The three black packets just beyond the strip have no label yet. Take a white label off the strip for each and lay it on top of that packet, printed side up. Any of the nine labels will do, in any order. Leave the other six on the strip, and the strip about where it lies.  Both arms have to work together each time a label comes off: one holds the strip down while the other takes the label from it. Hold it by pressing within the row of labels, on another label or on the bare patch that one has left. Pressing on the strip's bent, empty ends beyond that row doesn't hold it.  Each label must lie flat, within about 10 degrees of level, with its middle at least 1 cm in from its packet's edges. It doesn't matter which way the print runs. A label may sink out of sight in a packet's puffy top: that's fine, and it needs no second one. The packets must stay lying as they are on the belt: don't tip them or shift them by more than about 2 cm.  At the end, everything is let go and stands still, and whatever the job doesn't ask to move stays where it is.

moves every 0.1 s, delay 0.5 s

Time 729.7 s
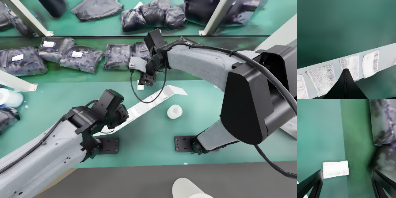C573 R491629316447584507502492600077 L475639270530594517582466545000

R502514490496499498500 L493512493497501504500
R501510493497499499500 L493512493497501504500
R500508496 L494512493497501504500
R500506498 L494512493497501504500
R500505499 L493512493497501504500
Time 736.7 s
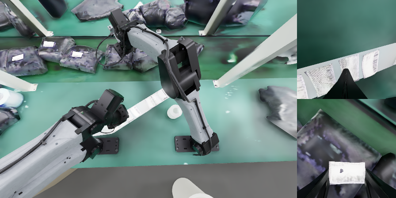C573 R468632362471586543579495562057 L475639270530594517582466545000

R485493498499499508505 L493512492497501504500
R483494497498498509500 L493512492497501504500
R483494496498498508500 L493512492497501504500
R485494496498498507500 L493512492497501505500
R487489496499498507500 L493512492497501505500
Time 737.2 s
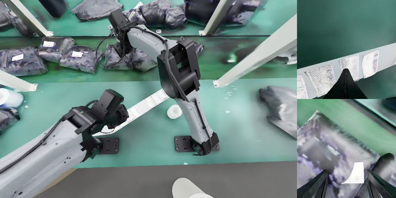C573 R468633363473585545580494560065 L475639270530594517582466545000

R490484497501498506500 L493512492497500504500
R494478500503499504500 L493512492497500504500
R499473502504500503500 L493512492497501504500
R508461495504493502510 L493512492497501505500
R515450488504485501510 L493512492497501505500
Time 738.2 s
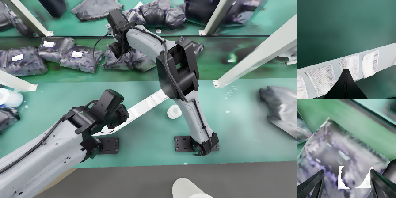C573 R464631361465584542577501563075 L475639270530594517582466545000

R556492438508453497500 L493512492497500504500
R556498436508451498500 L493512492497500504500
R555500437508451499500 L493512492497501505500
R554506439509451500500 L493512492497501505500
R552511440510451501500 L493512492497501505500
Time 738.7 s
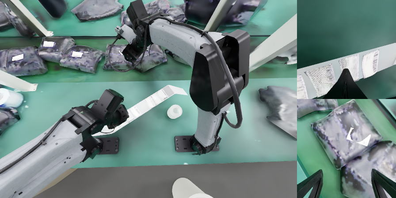C573 R482619344453585526548500588077 L475639270530594517582466545000

R547516446510453502500 L493512492497501504500
R543519451510455502500 L493512492497500504500
R533519461510462502500 L493512492497501505500
R527518468509468502500 L493512492497501505500
R517508480508478502500 L493512492497501505500
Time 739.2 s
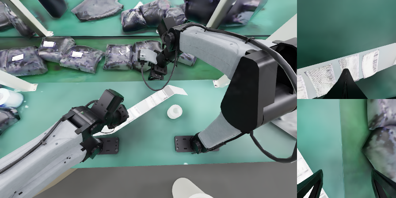C573 R507625316452587494490502600077 L475639270530594517582466545000

R513502488506487501500 L493512492497501505500
R509497492504493501500 L493512492497501505500
R509497493502496500500 L493512492497500505500
R508497493 L493512492497500505500
R508497494 L493512492497501505500
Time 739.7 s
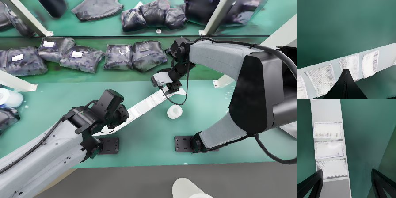C573 R518633303455587479452496588077 L475639270530594517582466545000

R506496494 L493512492497501505500
R504496497 L493512492497501505500
R502498498 L493512492497501505500
R501500498 L493512492497501504500
L493512492497501505500
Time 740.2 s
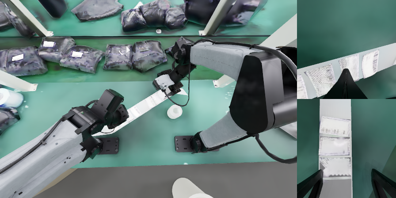C573 R519634302456587478445493583077 L475639270530594517582466545000

L493512492496501505500
L493512492497501505500
L493512492497501504500
R503505498498501500500 L493512492497501505500
R505511496495501499500 L493512492497501505500
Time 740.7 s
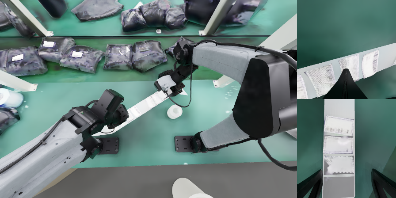C573 R521633301456588479444492583077 L475639270530594517582466545000

R505515495494501499500 L493512492497501504500
R503517494493500498500 L493512492497501505500
R502520492492500498500 L493512492496501505500
R501520493492500498500 L493512492496501504500
R501516495493500499495 L493512492497501504500
R500512497495500499495 L493512492497501505500
R500508498497500500494 L493512492497501505500
R500507499498500500494 L493512492497501505500
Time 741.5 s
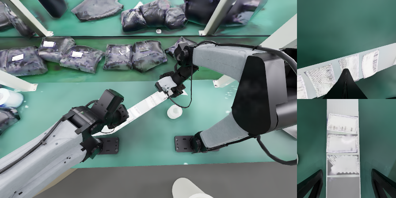C573 R522636299457587476445497584077 L475639270530594517582466545000

R500507499498500500494 L493512492497501505500
R500507499498500500494 L493512492497501505500
R500506499498500500494 L493512492497501505500
R500504499499500500494 L493512492497501505500
R500504499499499499494 L493512492497501504500
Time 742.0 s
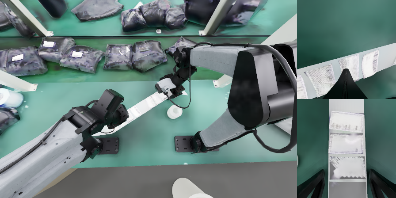C573 R522638298458586472445500584070 L475639270530594517582466545000

R501504499499499498494 L493512492497501504500
R501504499499499498494 L493512492497501505500
R501504500499500498494 L493512492497501505500
R501504500499500498495 L493512492497501505500
R501504500499500498495 L493512492497501505500
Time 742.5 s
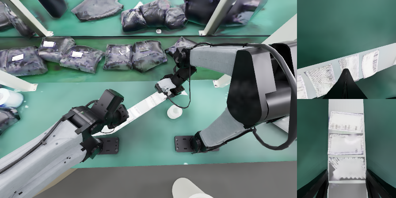C573 R522639298457586471446501584058 L475639270530594517582466545000

R501504500499500498507 L493512492497501505500
R501504500 L493512492497501505500
R501504500 L493512492497501504500
R502504500 L493512492497501504500
R502504500 L493512492497501505500
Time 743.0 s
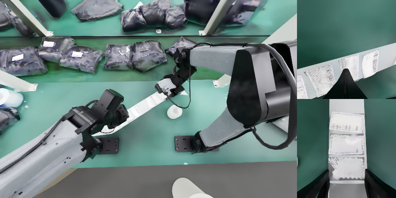C573 R522639298457585471446501584056 L475639270530594517582466545000

R501504500 L493512492497501505500
R501504500 L493512492497501504500
R501504500 L493512492497501505500
R501504500 L493512492497501505500
R501504500 L493512492497501505500
R501504500 L493512492497501504500
R502504500 L493512492497501505500
R502504500 L493512492497501505500
R500498502502500500500 L493512492497501505500
R497491504505499503500 L493512492497501505500
R497485505507499503500 L493512492497501505500
R497480507509499503500 L493512492497501505500
R493469516508505503500 L493512492497501505500
R490460525507510503500 L493512492497501505500
R484452545505519503500 L493512492497501505500
R479444560505525503500 L493512492497501505500
R475446572503530504500 L493512492497501505500
R474454573499533504500 L493512492497501505500
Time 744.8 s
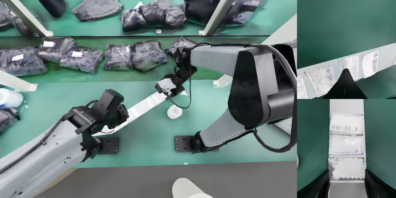C573 R522637298456586473445498584056 L475639270530594517582466545000

R474466574495534504500 L493512492497501505500
R473469575494535504500 L493512492497501505500
R471478576495535504500 L493512492497501505500
R471484576496535504500 L493512492497501505500
R475497566495533503500 L493512492497501505500
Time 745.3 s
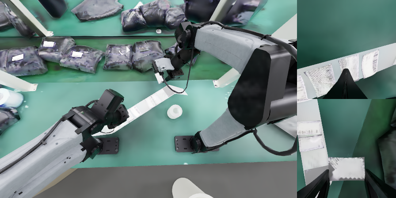C573 R517623319452587491466491594056 L475639270530594517582466545000

R478506560496530503500 L493512492497501505500
R483512543498526502500 L493512492497501505500
R486514531499522502500 L493512492496501505500
R490508515499515502500 L493512492497501505500
R492506506497509501500 L493512492497501504500
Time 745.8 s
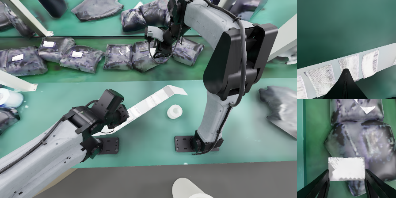C573 R509619350450586507507496600056 L475639270530594517582466545000

R494505500497505501500 L493512492497501505500
R494504500498503501500 L493512492497501505500
R493499500 L493512492497501505500
R493498500500501501500 L492512492497501505500
R493498499500500501514 L492512492497501505500
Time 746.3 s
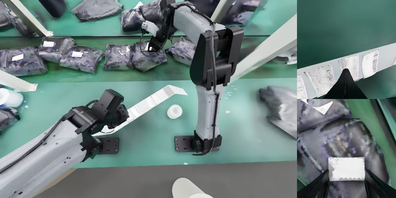C573 R505629365453586518534499594056 L475639270530594517582466545000

R493497499500500501511 L493512492497501505500
R493496500500500501505 L493512492497501505500
R493495500 L493512492497501505500
R493495500 L493512492497501505500
R493495500 L492512492497501505500
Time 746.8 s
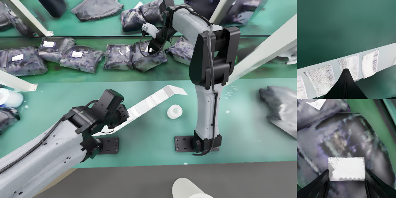C573 R505632365454587517536501593062 L475639270530594517582466545000

R493490501501500502500 L493512492497501505500
R494484501503500502500 L493512492497501505500
R495478502504500502500 L493512492497501505500
R497472503505500502500 L492512492497501505500
R502459496506495502511 L492512492497501505500
R506447488506490502511 L493512492497501505500
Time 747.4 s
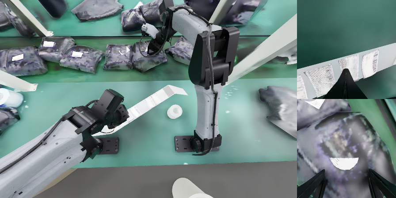C573 R505632365454587517536501593067 L475639270530594517582466545000

R514442472508483502505 L493512492497501505500
R520438463513478504500 L492512492497501505500
R527450446512474503500 L492512492497501505500
R534469437510472502500 L493512492497501505500
R535490433508470501500 L493512492497501505500
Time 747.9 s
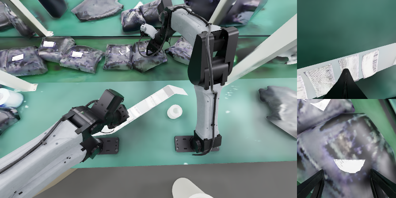C573 R504631360455589511534506594078 L475639270530594517582466545000

R534501432508469502500 L492512492497501505500
R532508434508468502500 L492512492497501505500
R531511436509468502500 L493512492497501505500
R528516443510470503500 L493512492497501505500
R526520449510472503500 L492512492497501505500
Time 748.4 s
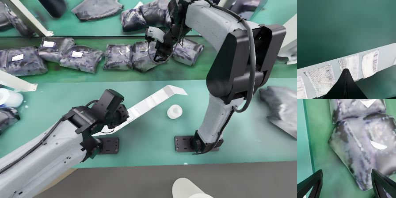C573 R514619339452588502506501600078 L475639270530594517582466545000

R520519464510476503500 L492512492496501505500
R516517474509480502500 L492512492497501505500
R510508488508486502500 L493512492497501505500
R508499495507492501500 L492512492497501505500
R506495501507496501500 L492512492496501505500
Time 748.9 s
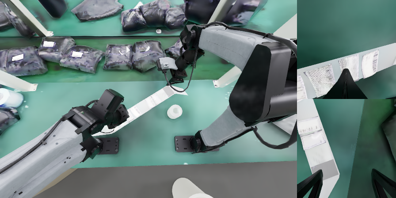C573 R525629311454587485471501596078 L475639270530594517582466545000

R506495501506498501500 L492512492497501505500
R506494501505499501500 L493512492497501505500
R506494501505499501500 L492512492497501505500
R504494501504499501500 L492512492496501505500
R502497500 L493512492497501505500
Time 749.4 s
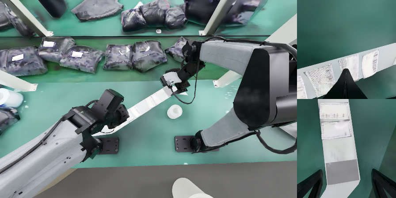C573 R528635304455587480456497590078 L475639270530594517582465545000

L492512492497501505500
L492512492496501505500
L492512492497501505500
L492512492497501505500
L492512492497501505500
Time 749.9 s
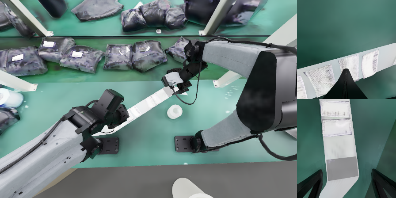C573 R529633305454587483455493589078 L475639270530594517582465545000

R501505500497501500500 L492512492497501505500
R501511500495501499500 L492512492497501505500
R501515499493501499500 L492512492497501505500
R500518497492501499500 L492512492496501505500
R500517497492501499500 L493512492497501505500
R500516497492501499500 L492512492497501505500
R500513498494501499495 L492512492496501505500
R500509500496501499495 L492512492496501505500
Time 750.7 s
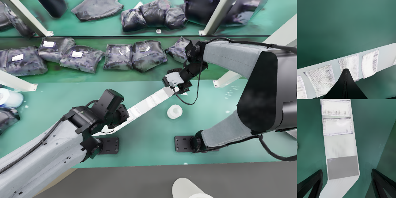C573 R530635304454587482454495589078 L475639270530594517582465545000

R500506501497501499494 L492512492497501505500
R500506501497501499494 L492512492497501505500
R500505501497501499494 L492512492497501505500
R500506501497501499494 L492512492497501505500
R500504502498501500494 L492512492497501505500
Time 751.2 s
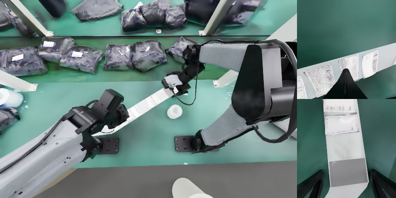C573 R530638303455586476454501589073 L475639270530594517582465545000

R500504501498500499494 L492512492497501505500
R501504500498500499494 L492512492496501505500
R501504499499500498494 L492512492496501505500
R502504498499500498494 L492512492497501505500
R502504498499500498494 L492512492497501505500
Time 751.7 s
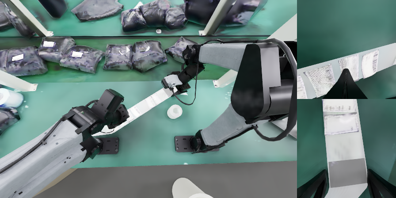C573 R530639303454585476455501589062 L475639270530594517582465545000

R502504498499500498495 L492512492497501505500
R501504498499500499507 L492512492497501505500
R501503498 L492512492497501505500
R501503498 L492512492497501505500
R501503498 L492512492497501505500
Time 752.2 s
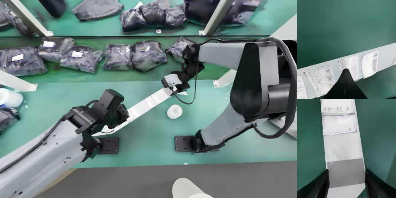C573 R529639303454585476455501589057 L475639270530594517582465545000

R501503498 L492512492497501505500
R501503498 L492512492497501505500
R501503498 L492512492497501505500
R501503498 L492512492496501505500
R501503498 L492512492496501505500
R501503498 L492512492497501505500
R501503498 L492512492497501505500
R501503498 L492512492497501505500
R501503498 L492512492497501505500
R501503498 L492512492497501505500
R500497501502500501500 L492512492497501505500
R498491504505499502500 L492512492497501505500
R498486506507499502500 L492512492496501505500
R499480508510499502500 L492512492497501505500
R501471516509507502500 L492512492497501505500
R502463522508514503500 L492512492497501505500
R507457536506524504500 L492512492497501505500
R511451547505532504500 L492512492497501505500
R515450555503538505500 L492512492497501505500
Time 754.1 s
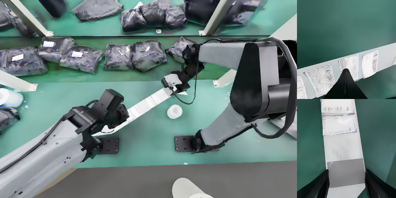C573 R530639304454586476455500589057 L475639270530594517582465545000

R517451557502541506500 L492512492497501505500
R519456559501542507500 L497504497499500502500
R521462558500543507500 L502496502501500499500
R523470561499544507500 L503493504503500498500
R525477559498544507500 L504490506505500497500
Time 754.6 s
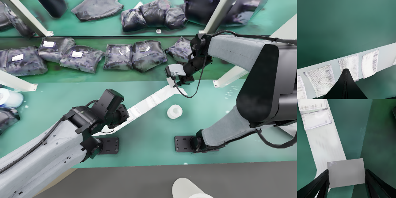C573 R535629318452588495482496598057 L475639270530594517582465545000

R527482560497544507500 L505487508506500496500
R529485560497545507500 L506483510508500495500
R531491560498545506500 L504477509506498497514
R531495559498545505500 L502473507503495498511
R529503551499542505500 L496465508501491499523
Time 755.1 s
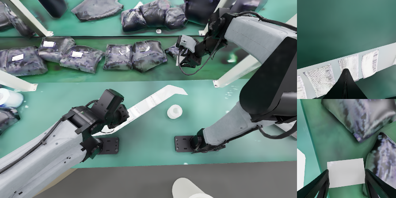C573 R544620339454586521531494595057 L475639270530594517582465545000

R526508545500539505500 L493458510502489499517
R519511531499533504500 L485456511502487500529
R514511523500528503500 L478457512502486501521
R507506514501518502500 L475461512502487501510
R503502508501510502500 L475464512503489501500
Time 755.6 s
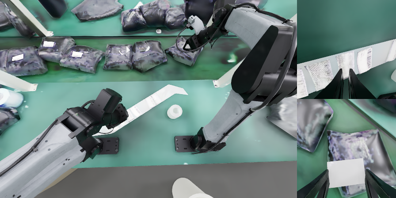C573 R557622366471586542580498560057 L475633270532593519580463547020

R499501503500504502500 L481469510503492501500
R496501502 L486472508503495500500
R496498503 L492479506504498500500
R496499502500499501500 L497485505504500500500
R496499501500499501514 L500488504504502500500
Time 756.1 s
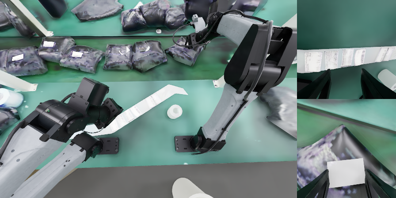C573 R563631374485587546595500531057 L466620271525595520570468564049

R496498502501499501510 L500489504503502500500
R496499501 L500489504504501500500
R497499501 L500489503504501500500
R497499501 L499492503
R497498501 L499495502
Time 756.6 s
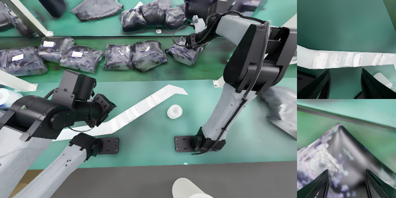C573 R564632374485587546596501529063 L463616272523595521566469568049

R497498501 L499497501
R498493501
R498488502502499500500
R498481503504500500500
R499474503506500500500
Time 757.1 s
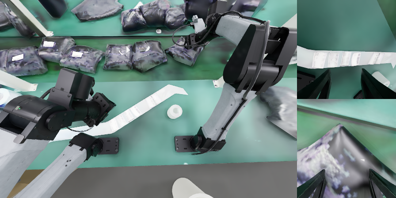C573 R563632374484587546596502529068 L463614273524594523567467566049

R499464500505499500500
R499454498504499500500
R498443485504499500506
R499435477506499500506
R499437463507499500508
R498450450505498500505
R497469445502498500500
R498480447
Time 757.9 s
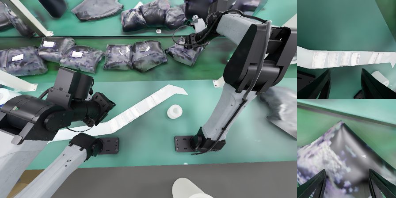C573 R563630371484589542596504529070 L463613273524594524567466566049

R500484456
R501484465503498500500
R502484480504498500500
R501485490504497500500
R501486495504497500500
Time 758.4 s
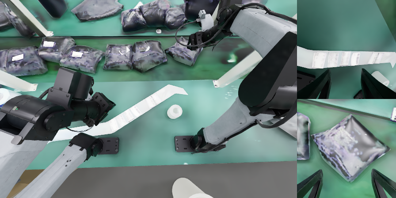C573 R561616353484588544596503529077 L463613273524594524567466566049

R501486496504497500500
R501486496504498500500
R501486496504498501500
R500488497503498501500
R499493498
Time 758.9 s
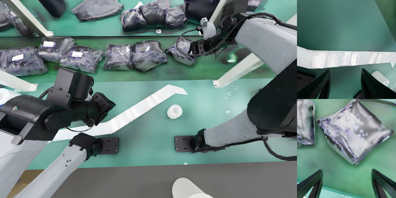C573 R561615346484589543596503529077 L463613273524594524567466566049

R499498498
R499501498
hold
hold
hold
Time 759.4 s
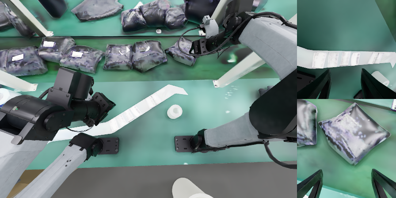C573 R561612345483587546595502531077 L463613273524594524567466566049

hold
hold
hold
hold
hold
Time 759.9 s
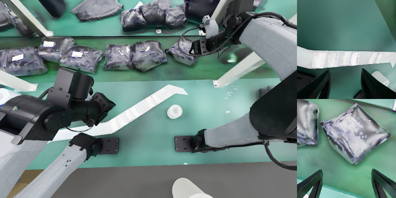C573 R561612345483587546595503531077 L463613273524594524567466566049

hold
hold
hold
hold
hold
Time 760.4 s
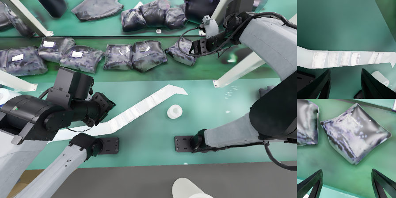C573 R561612345483587546595503531077 L463613273524594524567466566049

hold
hold
hold
hold
hold
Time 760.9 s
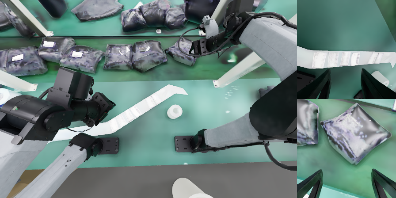C573 R561612345482587546595503531077 L463613273524594524567466566049

done
